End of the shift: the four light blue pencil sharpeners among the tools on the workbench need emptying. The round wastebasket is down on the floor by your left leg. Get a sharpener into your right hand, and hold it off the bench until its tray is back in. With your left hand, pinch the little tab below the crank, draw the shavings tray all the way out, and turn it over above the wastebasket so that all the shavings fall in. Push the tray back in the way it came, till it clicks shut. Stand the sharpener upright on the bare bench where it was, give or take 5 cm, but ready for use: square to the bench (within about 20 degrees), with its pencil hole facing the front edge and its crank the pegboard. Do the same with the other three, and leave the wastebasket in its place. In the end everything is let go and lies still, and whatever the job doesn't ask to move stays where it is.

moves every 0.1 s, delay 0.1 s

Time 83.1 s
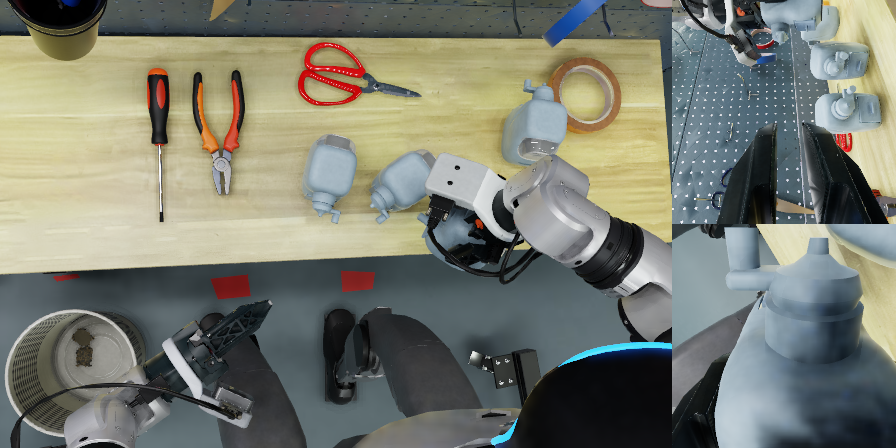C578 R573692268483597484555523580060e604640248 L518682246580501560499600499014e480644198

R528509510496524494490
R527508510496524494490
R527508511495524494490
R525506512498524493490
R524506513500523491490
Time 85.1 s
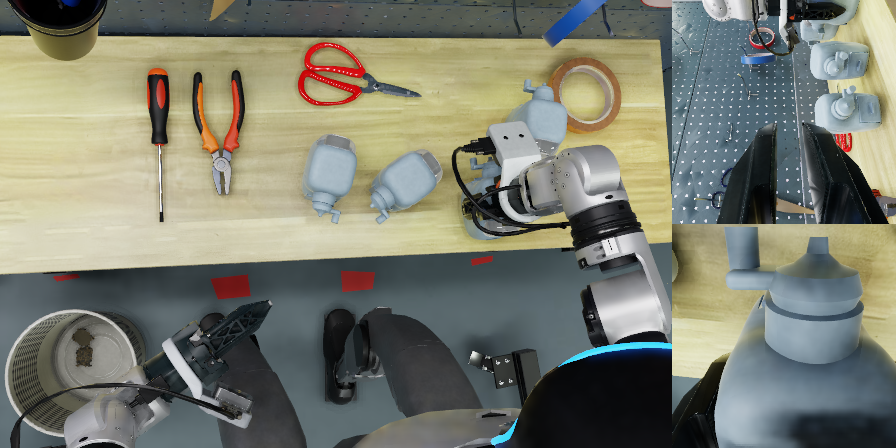C578 R590711279498600500599502515060e597645246 L518682246580501560499600499014e480644198

R505500498
R504500498
R505501497
R505500498
R504500498
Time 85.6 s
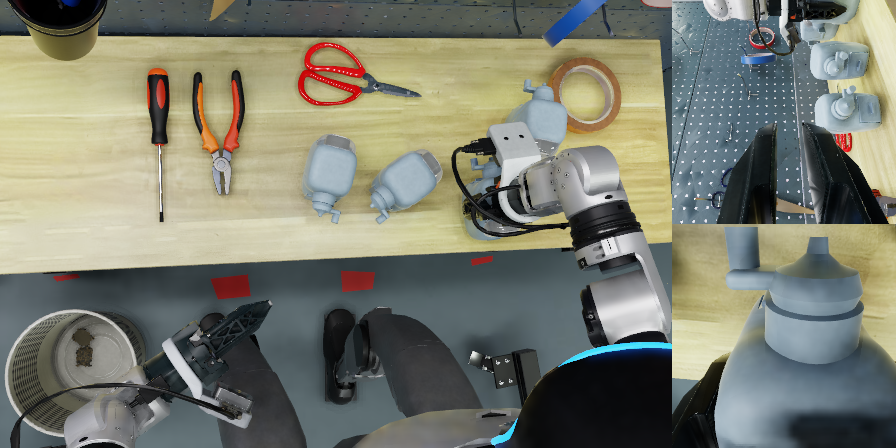C578 R590712279499600500599501516060e597645246 L518682246580501560499600499014e480644198

R504500498
R503500499
R502500499
hold
hold
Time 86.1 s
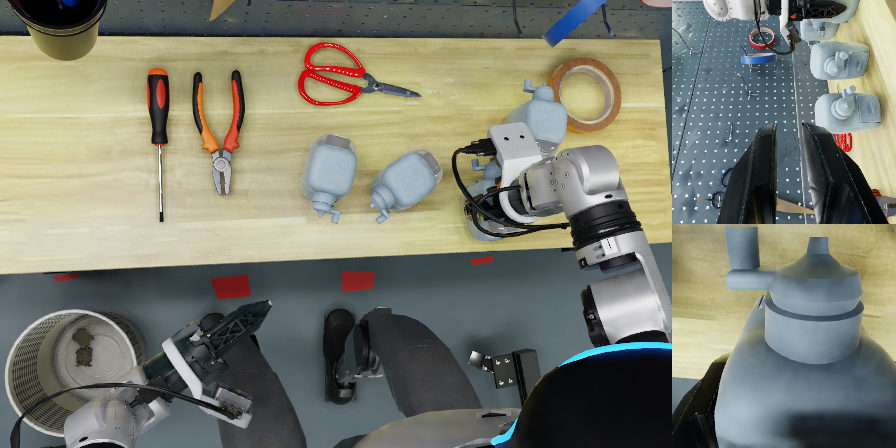C578 R590711278499600499599501516060e597645246 L518682246580501560499600499014e480644198

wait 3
R501500500500500500516
R501500500500500500516
R500500500500500500513
hold
hold
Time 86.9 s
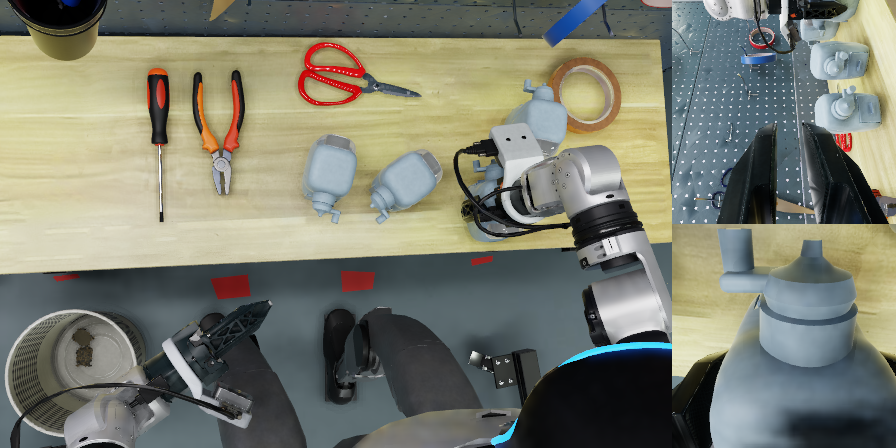C578 R591711278500600499599500516074e598645246 L518682246580501560499600499014e480644198

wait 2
R499490503
R499480506
R496464511500495501500
R496453515501489501500
R495456512501483501500
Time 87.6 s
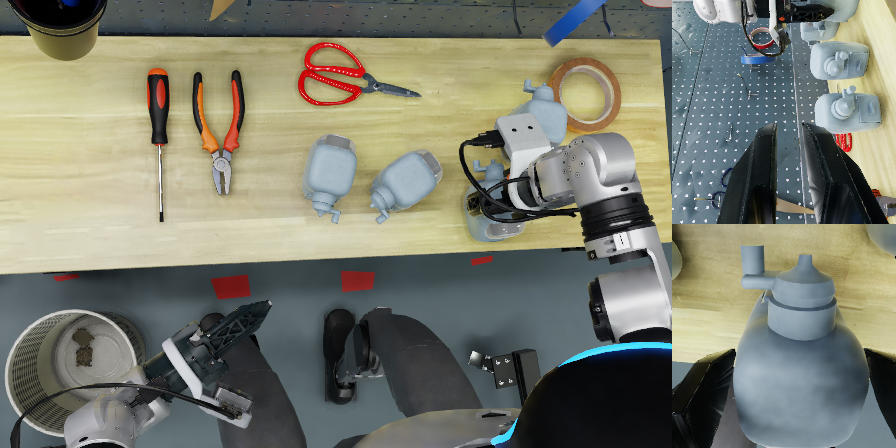C578 R591701282501600500598499521074e599641249 L518682246580501560499600499014e480644198

R491466505499479502500
R486481499498476502500
R487489498498476501500
R486493498499476500500
R488492501500476499500
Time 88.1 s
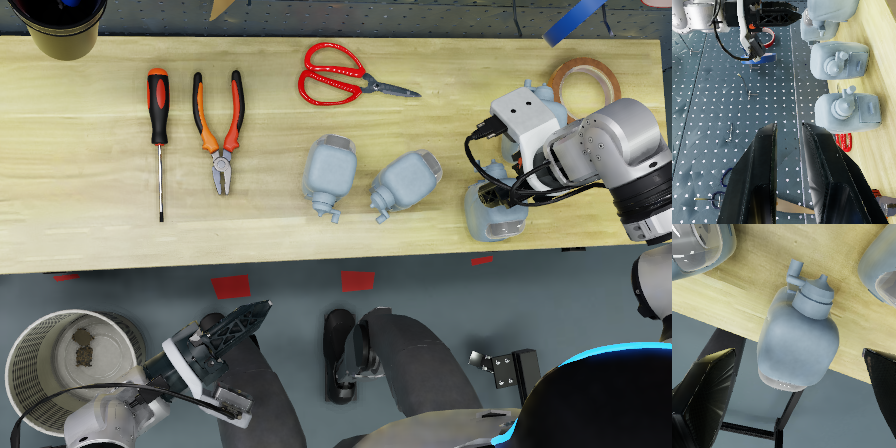C578 R586690283499600498584502555074e602630254 L518682246580501560499600499014e480644198

R487490502501477500500e499478509
R487490502501477500500
R485493499499477501500
R483494499499477501500
R486494503501477500500
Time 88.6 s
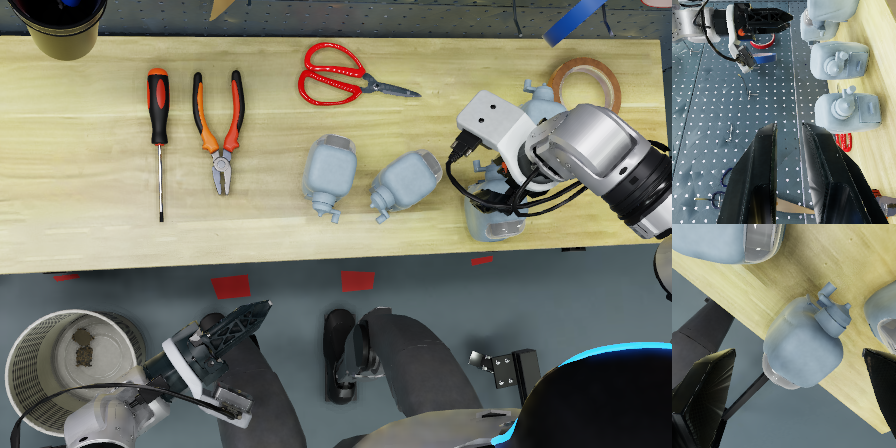C578 R580687284500600498562502578074e601623257 L518682246580501560499600499014e480644198

R485494503501477500500
R484496503501477500500
R484496504501477501500
R484497504501477501500
R484498505501476501500
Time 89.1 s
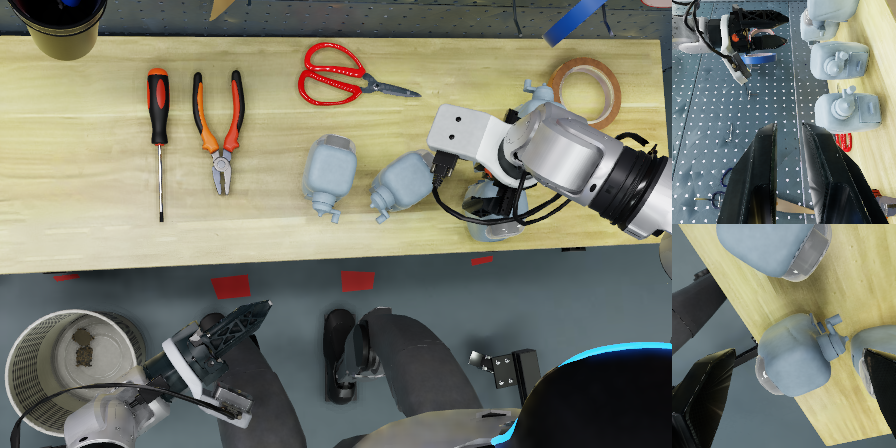C578 R573685284500600497529502596074e597618260 L518682246580501560499600499014e480644198

R483500504501476501500
R483501505502476501500
R483501505502477501500
R483502506502477501500
R484502506502477501500
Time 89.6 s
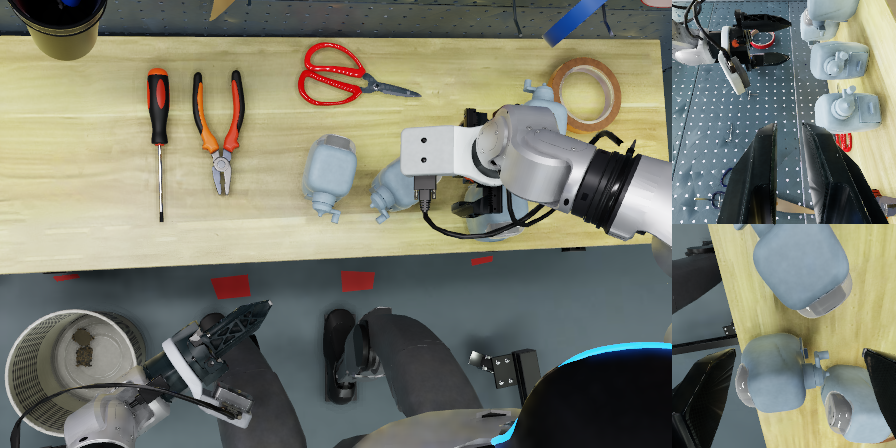C578 R566687283500600497493503600074e593617261 L518682246580501560499600499014e480644198

R486502507502479500500
R490500507502485500500
R491500507502486501500
R492499507502485501500
R491499506502485501500
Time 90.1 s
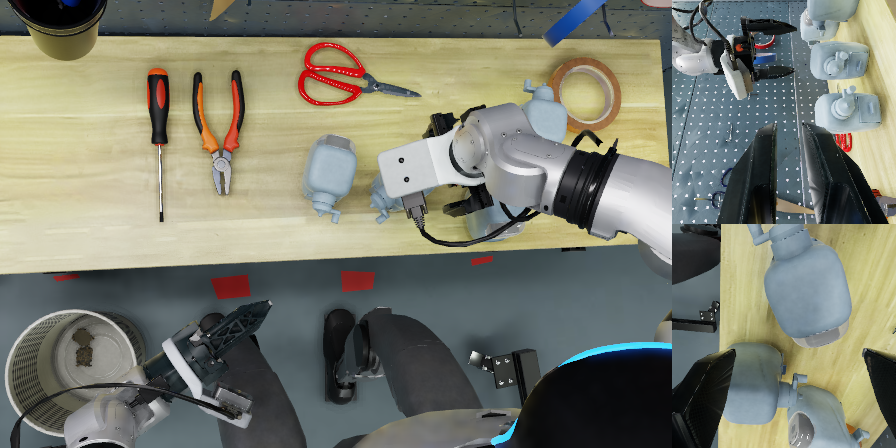C578 R562689284501600497468503595074e590617261 L518682246580501560499600499014e480644198

R492499507502483501500
R492499506502480501500
R493499507502480501500
R494498506502481501500
R496497506502489501500
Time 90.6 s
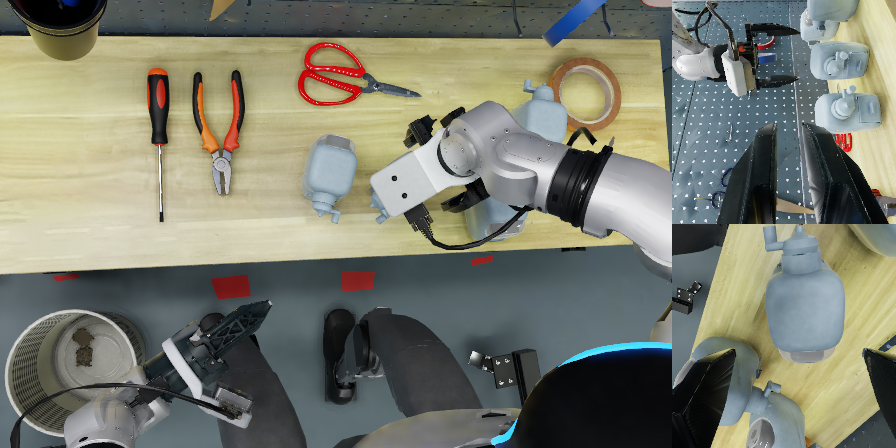C578 R560690284501600497446503584074e589618261 L518682246580501560499600499014e480644198

R497496505502495501500
R498496506
R498496506
R498496506
R498496506
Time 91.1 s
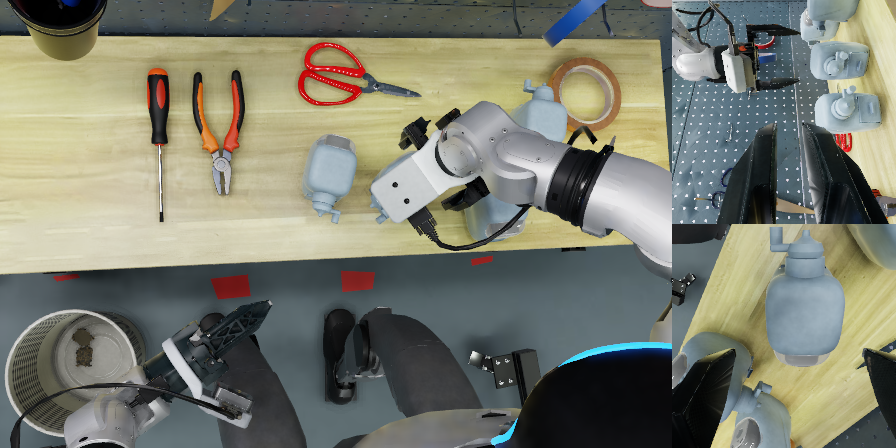C578 R560690284501600498442502581074e589617261 L518682246580501560499600499014e480644198

R498497504
R498498503
R499498502
R499499501
hold
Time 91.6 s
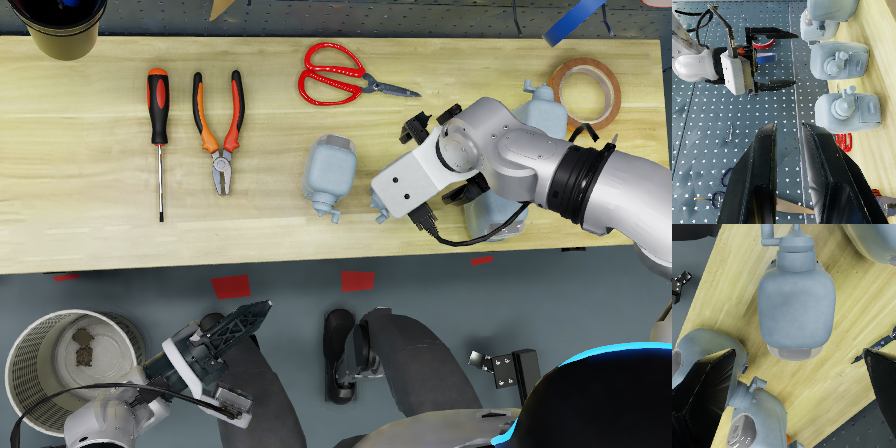C578 R560689285500600499442501581074e589618261 L518682246580501560499600499014e480644198

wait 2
R500506500
R500512499
R500527499500499499500
R501535499
R502530500
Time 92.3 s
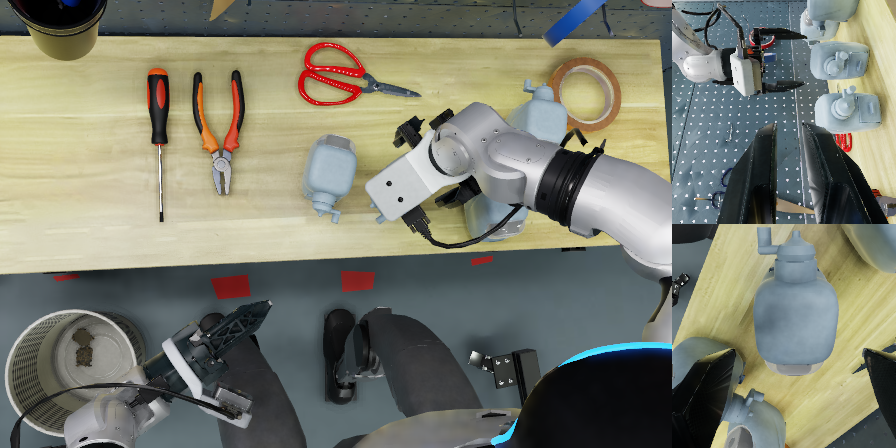C578 R558698284500600498441502581074e586623260 L518682246580501560499600499014e480644198

R504524503
R503522501
R504522500
R505518501
R504515500
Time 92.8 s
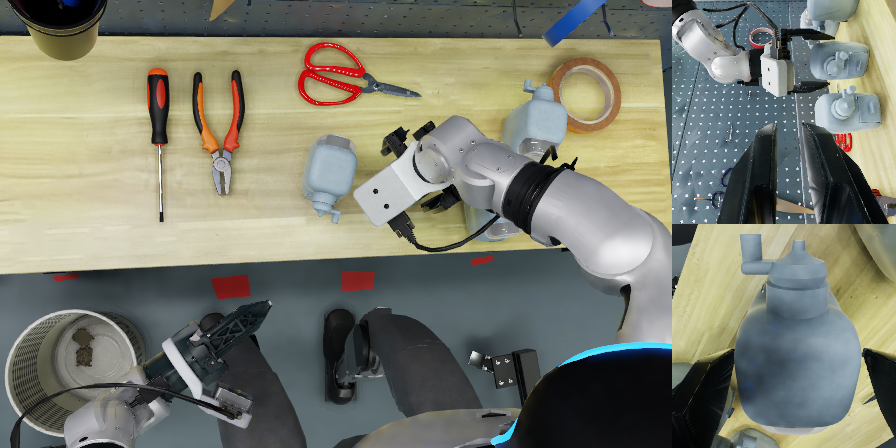C578 R558705285500600499441501581074e582630258 L518682246580501560499600499014e480644198

R504512499
R504511499500499499500
R503511498
R503511498
R504511499
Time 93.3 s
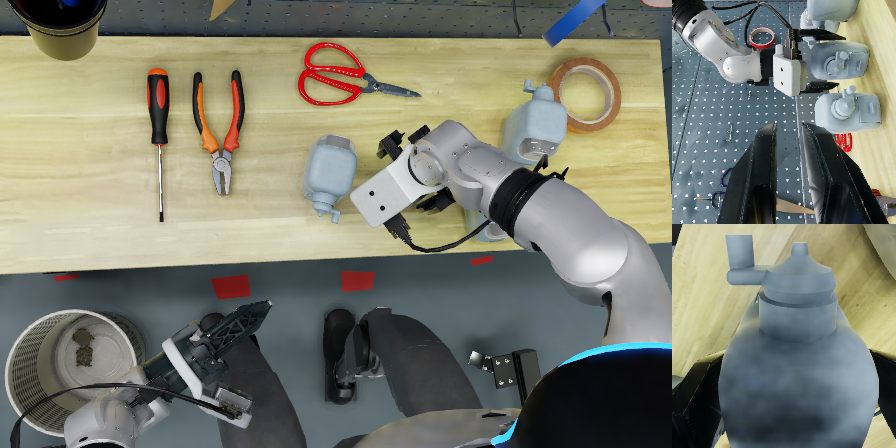C578 R558710285500600499441501581074e580634256 L518682246580501560499600499014e480644198

R504509499
R504506499
R505504498
R504503497
R503504496
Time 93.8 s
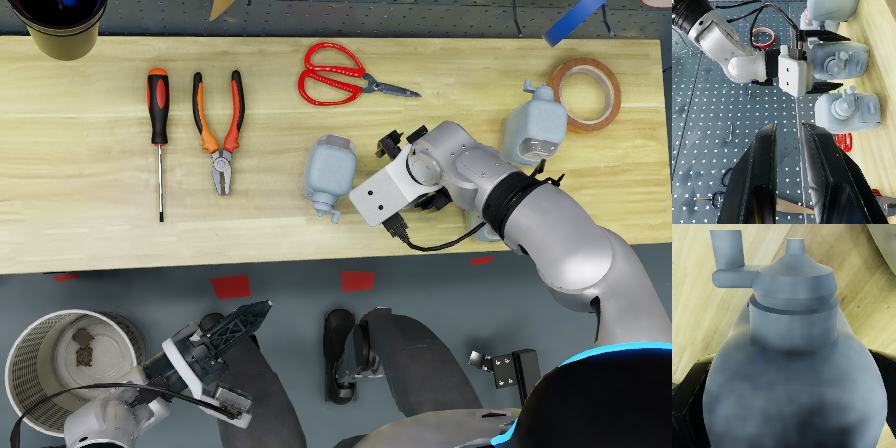C578 R558711285499600500441500581074e578636255 L518682246580501560499600499014e480644198

R504504497
R503503498
hold
hold
hold
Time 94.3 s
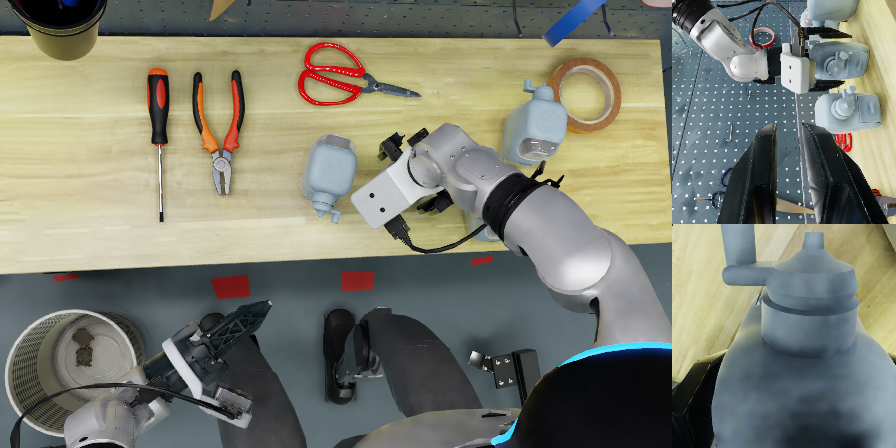C578 R559711285501600499440501580074e578636255 L518682246580501560499600499014e480644198

hold
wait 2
R499500500500499500460
R500500500500499500460
R500499500500500500460
R500500500500500500460
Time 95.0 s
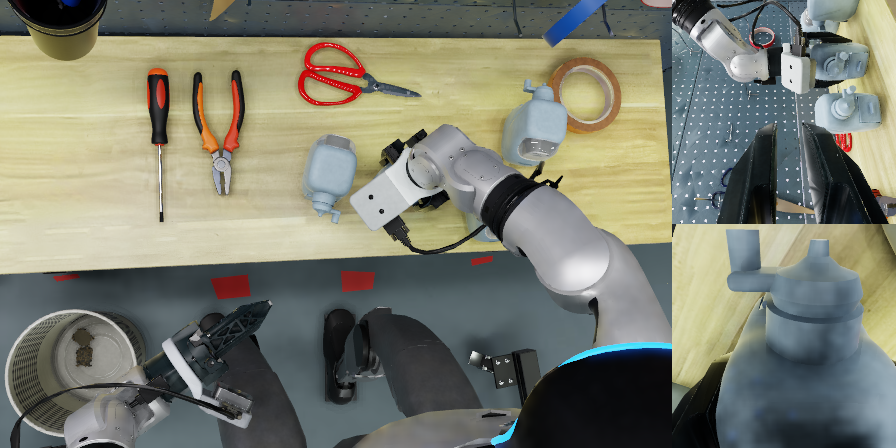C578 R559712284501600499440501580060e578636255 L518682246580501560499600499014e480644198

R501499501500500500460
hold
R498486497500500497490
R495473494500501495490
R490464488500501492490
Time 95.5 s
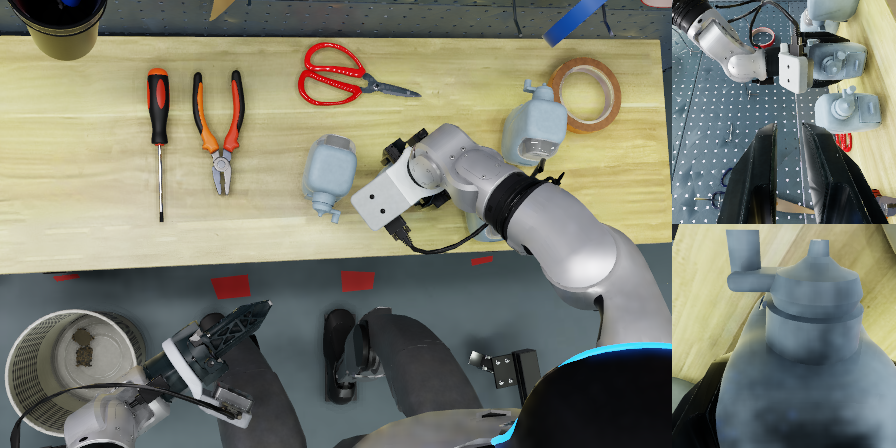C578 R559707285504600500440502580060e579632257 L518682246580501560499600499014e480644198

R486464481499501492490
R488469483499501492490
R488470482499502492490 L506500505
R485469480500502492490 L513500510
R485476482500502494490 L513499511
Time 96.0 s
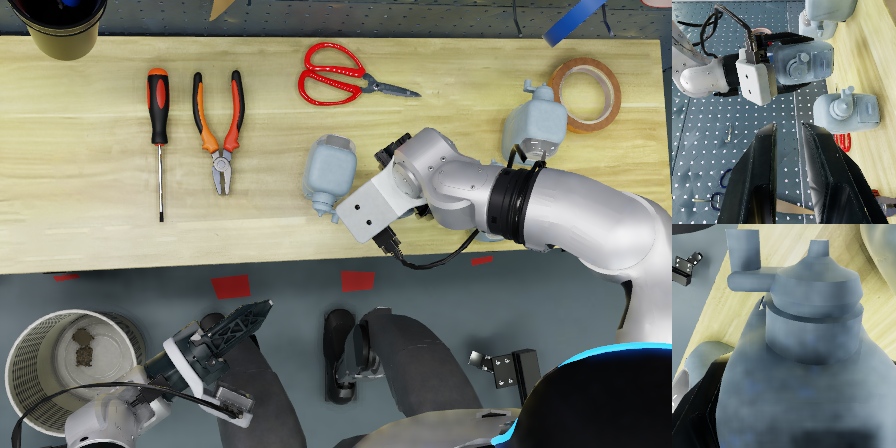C578 R554693279518598500441510580060e579621261 L519683247580502560498600499014e481644198

R485477482499502503490 L520498516
R485475483499502511490 L525498519
R486478486499501512490 L522497516
R486484488499500510490 L519498514
R488488492500500509490 L518498514
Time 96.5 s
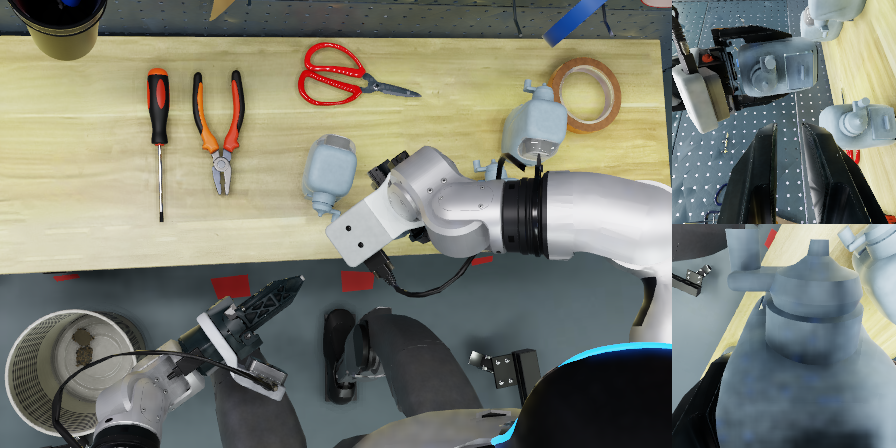C578 R550686272511599498442507581060e580615262 L527683254580502560498600499014e483648199

R490489496500500509490 L519497514
R491490497500500508490 L516498511
R492492497500500507490 L512498508
R493495497500500505490 L510497507
R494496498 L509497506
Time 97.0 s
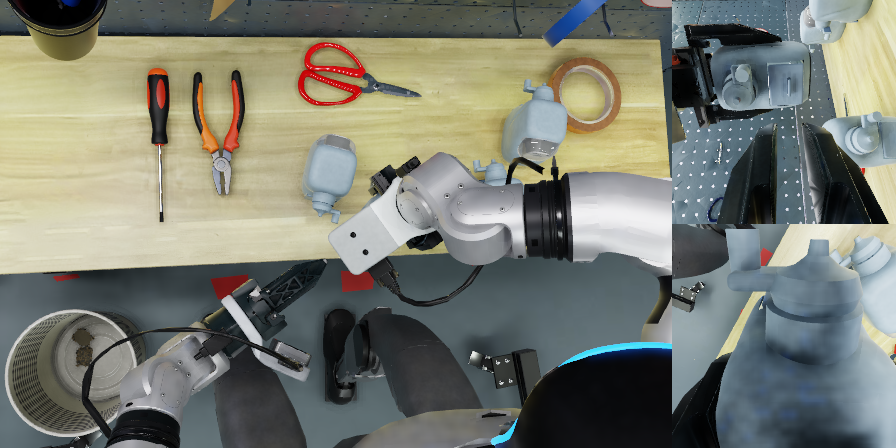C578 R549683271503600499442502581060e583614262 L533683258580503560498600498014e486651201

R495497499 L509496507
R495497499 L509497507
R495497500 L509496507
R497498500 L509496507
R498498500 L507496505
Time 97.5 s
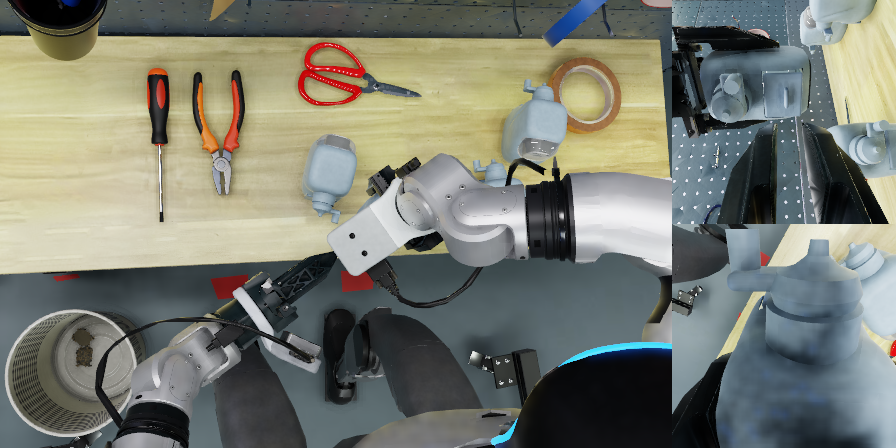C578 R547682271501600499442501582060e584614262 L536683260580503560498600498014e487652202

L505496503
L503496502
L503496502
L503496502
L503496502
L502497502
L501498501
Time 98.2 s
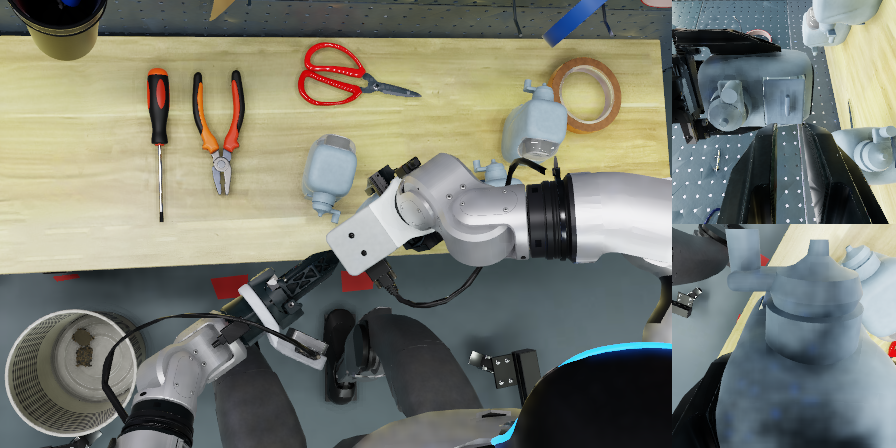C578 R547682271500600499442501582060e584614262 L537682261580502560499600499014e487652202

hold
hold
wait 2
L505501504
L509501508499501500500
L510502509
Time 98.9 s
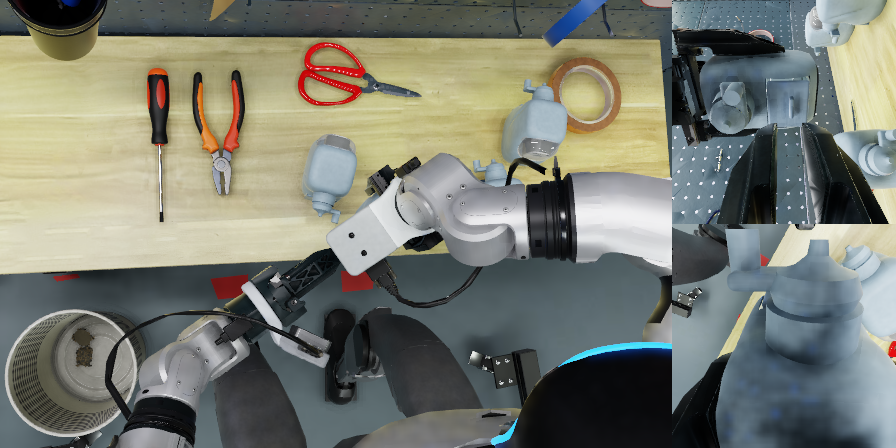C578 R547682271500600499442501582060e584614262 L539682262580501560499600499014e488653203

L507503507498501501500
L507503505
L505502504
L505502504
L505502504
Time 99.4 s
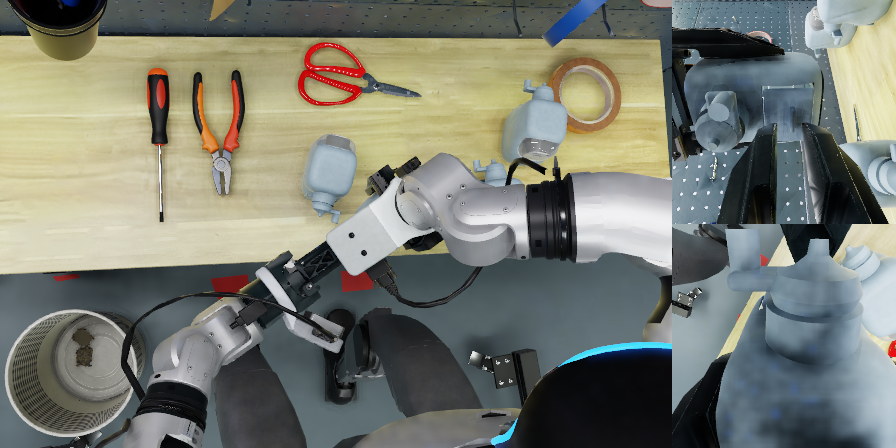C578 R547682271500600499442501582060e584614262 L542682265580502559499600498014e490655206

L506501504
L504501502
L502501501
hold
hold
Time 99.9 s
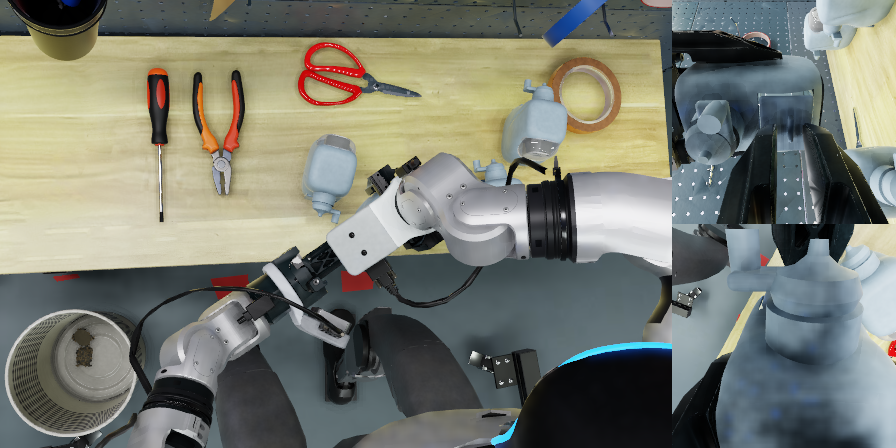C578 R547682271500600499442501582060e584614262 L544683266581503559499600498014e490656206

hold
L500500501500501501485
L500500501500501501485
hold
hold
hold
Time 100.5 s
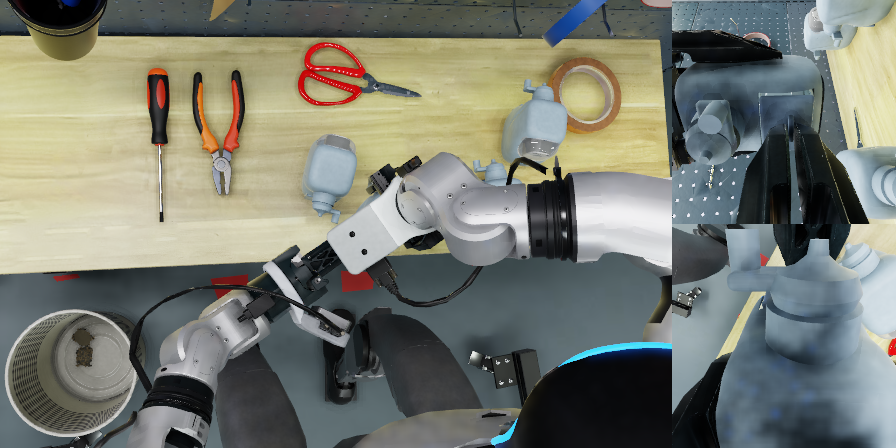C578 R547682271500600499442501582060e584614262 L543682266581503559498600498003e490655206

hold
L498499498500499500497
L496497497
L494496496500498499497
L493496496
R502501501 L492496495500498500497
R503501502 L490497494
R504501503 L486497492
